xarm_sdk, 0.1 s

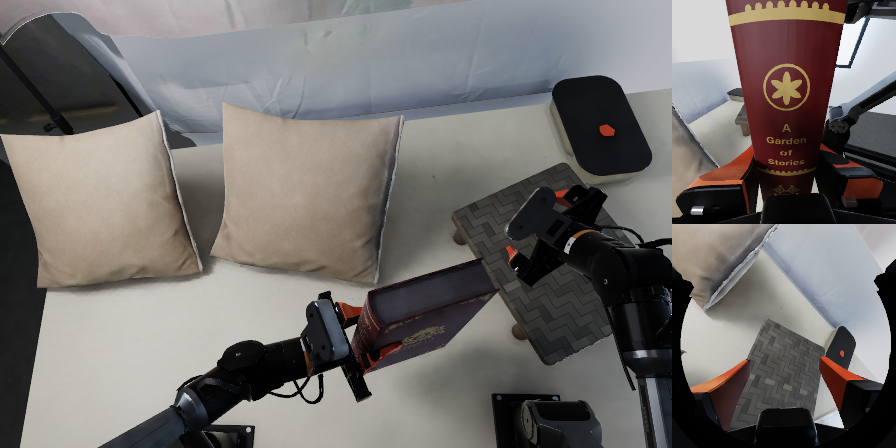R 282 -291 284, 62 6 -78, 60 -68 42, 100. L 148 -35 263, 26 -94 -24, -96 -28 5, 51. Camera 3 6 965, 42 2 -91, -9 -99 -7
right.set_servo_cartesian([281.6, -290.7, 283.5, 151.7, -27.3, 55.3])
right.set_gripper_position(848)
left.set_servo_cartesian([148.0, -34.6, 262.7, 169.1, -76.1, -63.1])
left.set_gripper_position(437)

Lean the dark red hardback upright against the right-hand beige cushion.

right.set_servo_cartesian([274.4, -260.9, 288.0, 146.9, -25.5, 69.5])
right.set_gripper_position(850)
left.set_servo_cartesian([147.5, -13.8, 246.1, 219.4, -71.4, -113.1])
left.set_gripper_position(89)
